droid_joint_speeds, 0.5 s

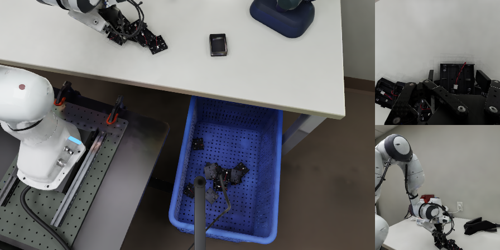R joints 6 10 -8 -151 -1 161 13, 430 -21 25, 0 -2 -100, 27 96 -2, 79. Camera -152 -481 831, 37 12 -92, 30 -95 0

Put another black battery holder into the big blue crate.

[0.01, 0.00, -0.01, 0.00, 0.01, 0.00, -0.01, 0.12]
